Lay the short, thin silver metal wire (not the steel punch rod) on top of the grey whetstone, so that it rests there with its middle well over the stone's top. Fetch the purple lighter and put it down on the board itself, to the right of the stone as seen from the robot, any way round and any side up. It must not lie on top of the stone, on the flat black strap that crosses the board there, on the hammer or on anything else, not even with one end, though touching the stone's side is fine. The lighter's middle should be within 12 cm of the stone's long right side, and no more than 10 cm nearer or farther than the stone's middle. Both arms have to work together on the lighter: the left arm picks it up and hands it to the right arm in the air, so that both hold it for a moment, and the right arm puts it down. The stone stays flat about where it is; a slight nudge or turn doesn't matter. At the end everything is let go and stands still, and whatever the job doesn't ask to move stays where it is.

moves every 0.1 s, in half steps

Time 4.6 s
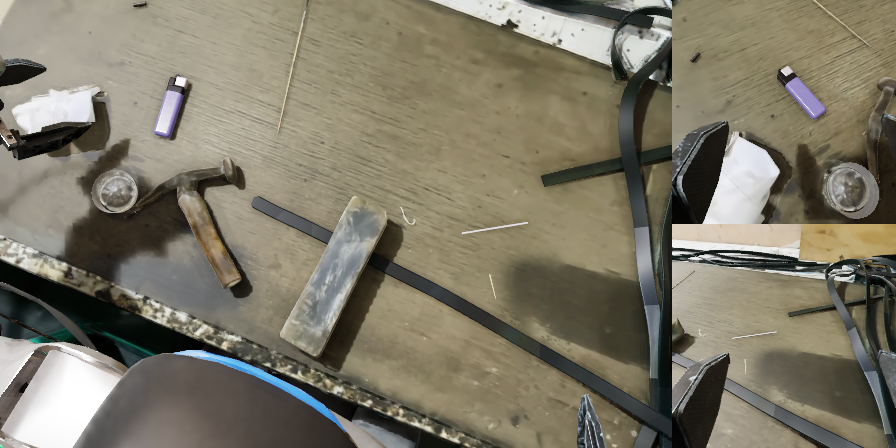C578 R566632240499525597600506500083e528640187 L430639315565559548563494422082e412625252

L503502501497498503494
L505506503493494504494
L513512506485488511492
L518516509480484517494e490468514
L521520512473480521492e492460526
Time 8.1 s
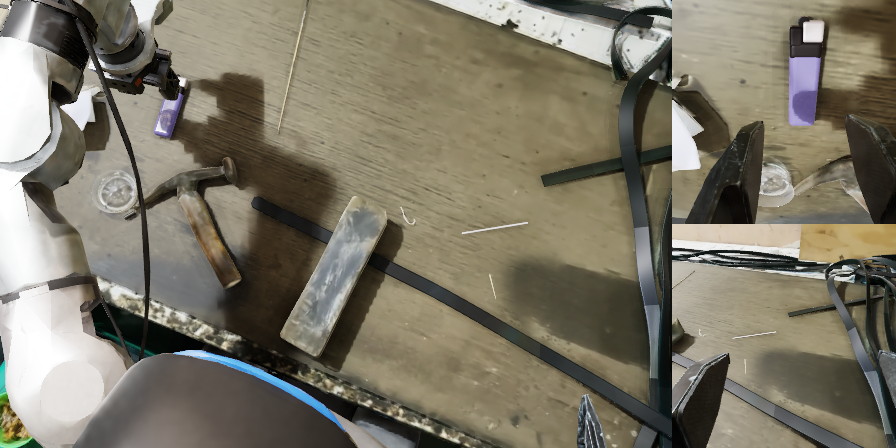C578 R566632240499525597600506500083e528640187 L447656323499600499597500477042e443599289

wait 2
L501512496500500500495
L499522492500500500495
L502538487
L503540489
L505538490
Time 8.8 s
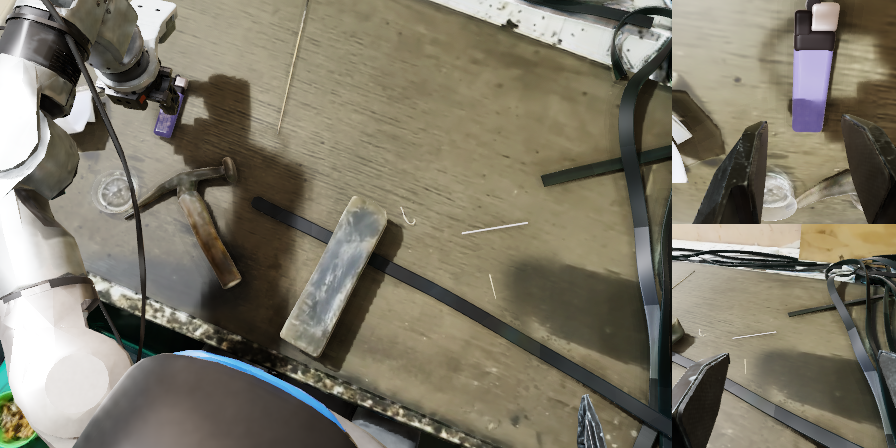C578 R566632240499525597600506500083e528640187 L446663321498600498597501477038e440602288

L507524496
L506520498
L502520499
L499522498499502498500
L501520497
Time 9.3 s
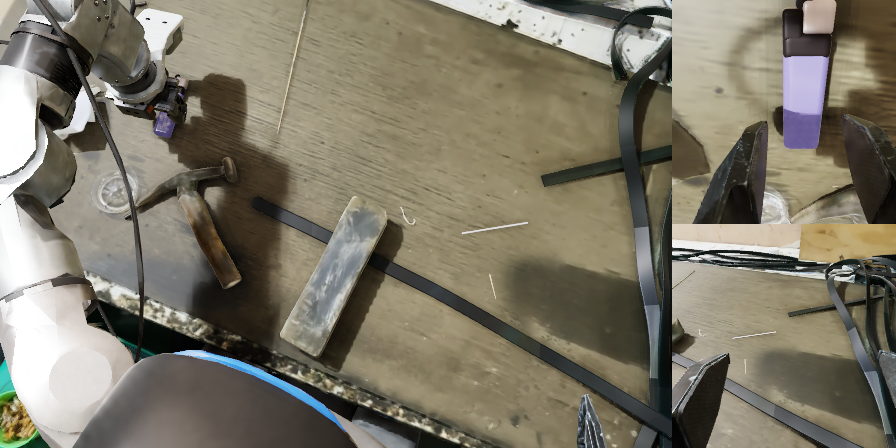C578 R566632240499525597600506500083e528640187 L447667320501600499597499476038e438605287

L497518499
L497520497
L496520499
L495516497
L495512497
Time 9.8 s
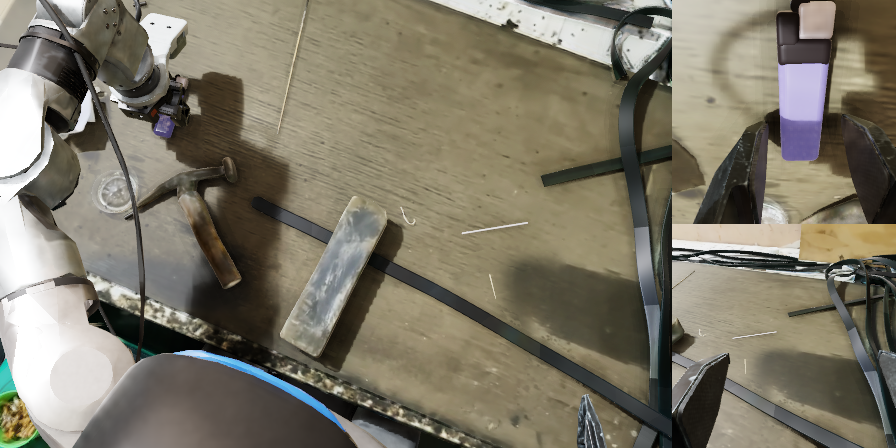C578 R566632240499525597600506500083e528640187 L447669320501600499597499475037e438606287

L495512497
L495510497
L495512497
L495512497
L495510497
L495512497
L495512497
L495512497
L495512497
L495512497
L495512497
L495510497499500503462
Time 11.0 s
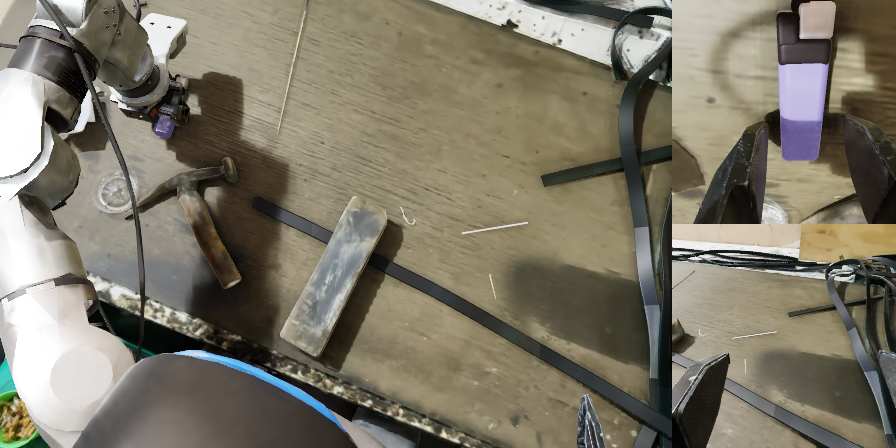C578 R566632240499525597600506500083e528640187 L448669320501600499597499475030e438606287

L495510497499500503462
L494512494499500503477
L494512494499500503479
L494510494499500503479
L492510494497498503479
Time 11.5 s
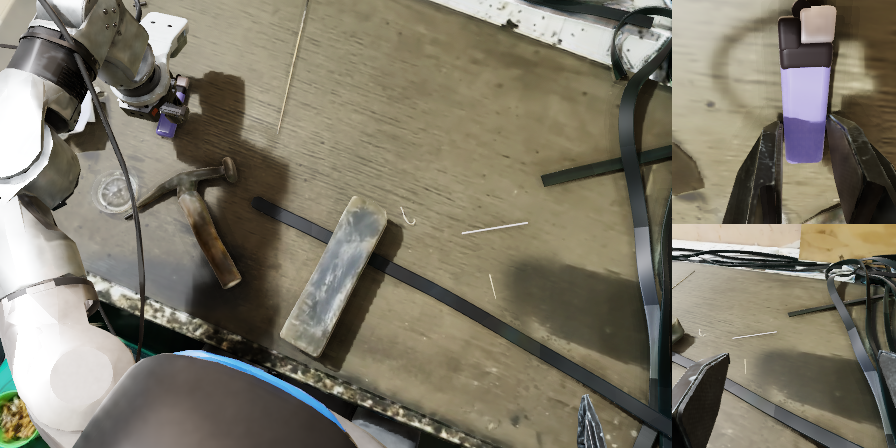C578 R566632240499525597600506500083e528640187 L448669321501600500597499475021e438606287

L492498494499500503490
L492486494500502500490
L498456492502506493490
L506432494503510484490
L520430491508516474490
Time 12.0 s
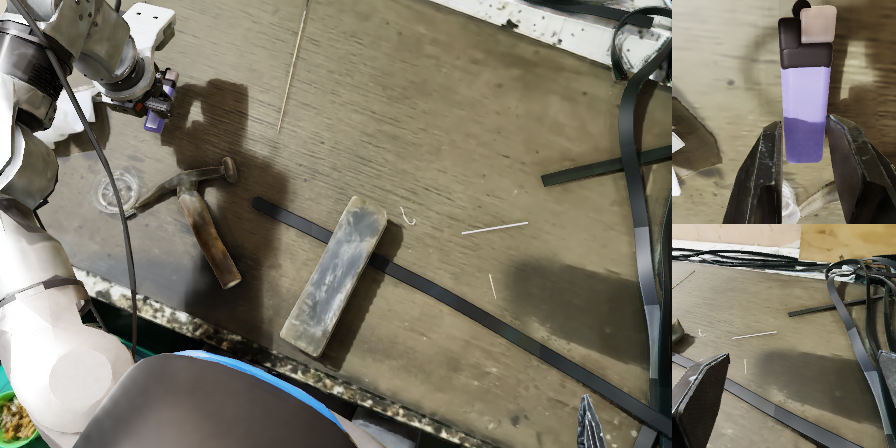C578 R566632240499525597600506500083e528640187 L446662320505600502596496472021e434603285

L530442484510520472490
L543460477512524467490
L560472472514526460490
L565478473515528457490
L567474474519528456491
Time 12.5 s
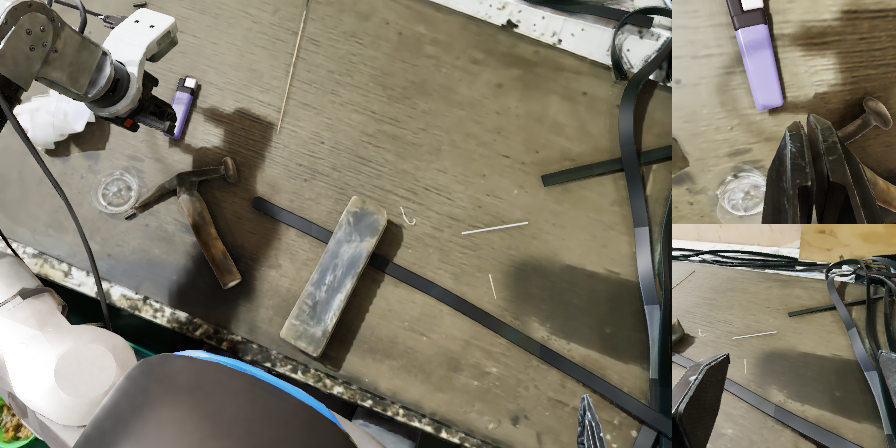C578 R566632240499525597600506499083e528640187 L454656314528596506587477456000e424601278

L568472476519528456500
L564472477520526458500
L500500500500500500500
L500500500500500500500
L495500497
